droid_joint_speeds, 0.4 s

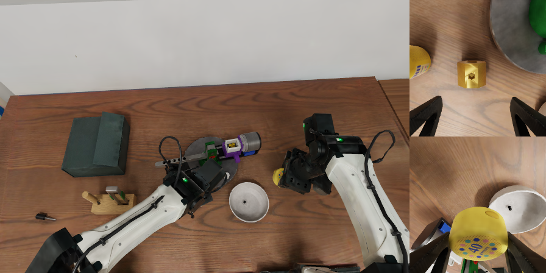R joints -5 83 66 -66 -12 109, 271 -241 160, 13 19 -97, -91 41 -4, 53. L joints -47 97 65 -51 -13 -66, 248 37 97, 26 5 -96, 32 -95 3, 71. Camera 55 -3 819, 48 -3 -88, -6 -100 -1

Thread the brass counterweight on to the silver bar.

[0.00, 0.00, 0.00, 0.00, 0.00, 0.00, 0.52, 0.00, 0.02, -0.01, 0.03, 0.00, 0.00, 0.22]
